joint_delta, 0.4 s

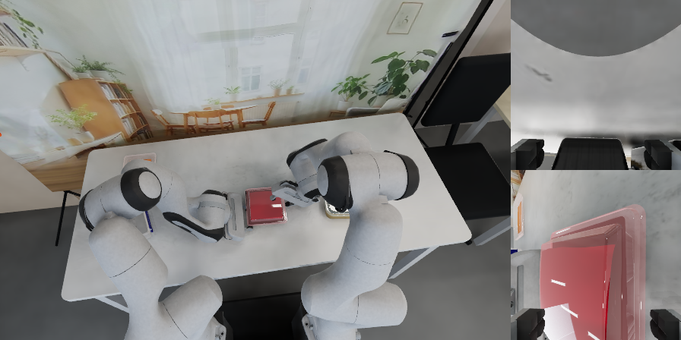R joints -13 24 14 -138 71 138 -17, 442 -118 65, 2 71 -70, -2 -70 -71, 78. L joints 34 46 -44 -137 -76 152 30, 403 18 14, 0 -83 -55, 100 0 -1, 74. Camera -131 20 1182, 55 -4 -83, -10 -99 -2

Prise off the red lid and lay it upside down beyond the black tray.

R500500500500500500500499 L504500494499498500502501
